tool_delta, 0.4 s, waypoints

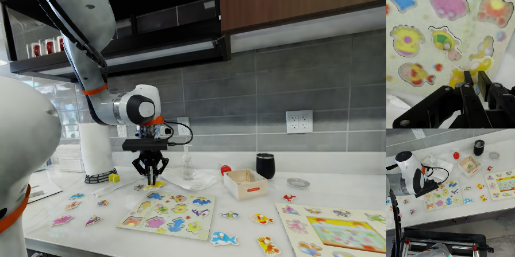R -171 249 560, -5 100 3, -100 -5 -3, 11. Camera 352, -1 11 99, 100 7 0

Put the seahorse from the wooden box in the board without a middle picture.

R504535530495501455489
